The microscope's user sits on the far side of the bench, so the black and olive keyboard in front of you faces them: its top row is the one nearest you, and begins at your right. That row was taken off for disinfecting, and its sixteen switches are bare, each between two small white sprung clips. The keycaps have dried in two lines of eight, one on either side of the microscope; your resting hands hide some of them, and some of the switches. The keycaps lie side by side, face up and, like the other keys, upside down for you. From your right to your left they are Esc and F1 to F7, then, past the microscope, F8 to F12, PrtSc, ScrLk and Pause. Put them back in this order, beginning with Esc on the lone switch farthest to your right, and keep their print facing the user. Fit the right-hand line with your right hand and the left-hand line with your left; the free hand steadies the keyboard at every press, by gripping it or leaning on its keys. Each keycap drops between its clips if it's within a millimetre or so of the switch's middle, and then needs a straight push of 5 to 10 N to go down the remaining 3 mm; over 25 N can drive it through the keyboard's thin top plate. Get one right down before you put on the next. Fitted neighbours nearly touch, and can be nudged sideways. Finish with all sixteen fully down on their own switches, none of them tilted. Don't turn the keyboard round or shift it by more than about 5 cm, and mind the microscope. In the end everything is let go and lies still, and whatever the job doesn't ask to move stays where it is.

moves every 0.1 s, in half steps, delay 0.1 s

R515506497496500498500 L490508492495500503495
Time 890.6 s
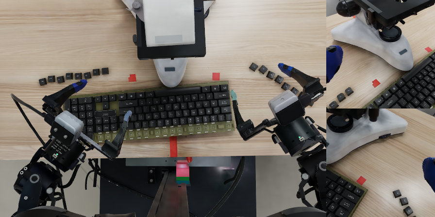C586 R539665274455536582585488551099e567631179 L469659267558523578580499441100e433629175

R529514492491500494500 L482514484491502508495
R546522490482502484488 L471524476481504518485
R556528486473502478488 L466526472474506522487e460454501
R560526486470502477484 L468522474474506522481e456450506
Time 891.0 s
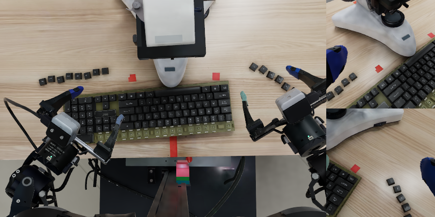C586 R545668273459546579584486552092e570629180 L464662264556535575580500440088e430626174

R559522487470502477490 L469524473474506525487
R557524488471502476485e541468521 L469528473474506525481
R554526487471500476490e541468525 L470528474473506524486
R559532487469500475486 L471530476473506524481
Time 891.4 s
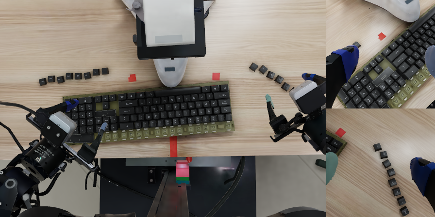C586 R557672271469567568582483554073e577624183 L458668259551558564577501437065e424618175

R560534488469502475490 L473530478475506524487
R559534491470504474485 L476534480475506524481
R555536492471502476490 L480538482474506522487
R551542490470502477486 L485540486474506522481
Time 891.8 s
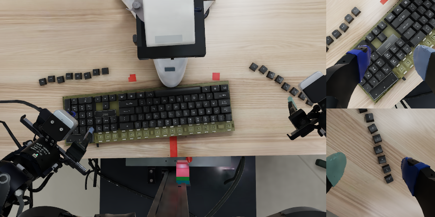C586 R569679268485585550579480557053e583620191 L451676254540578548575503434038e419616180

R550544492470504477490 L488546486471506522487
R547546495470504477485 L491546487471506522481
R547548495470502477490 L489548488473506524486
R547550495470502477486 L490548490474506522480
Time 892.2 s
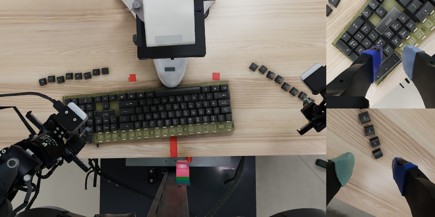C586 R578686267499594534577479560038e586620199 L450684252529590533572502431018e415617188

R543550495474502479491 L493546493476506521486
R525534498484502487495 L495530496483504514500
R507536495492502498500 L499528498493502505500
R503538498 L501532497
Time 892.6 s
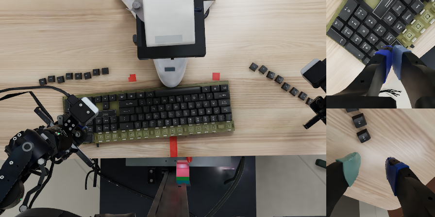C586 R586694267512597521575477562027e585624206 L448691252518596520570502428000e414623195

R503540493 L503534493
R500534493e497506509 L502528496
R498528494e498502508 L502524496
R501524494 L502520496
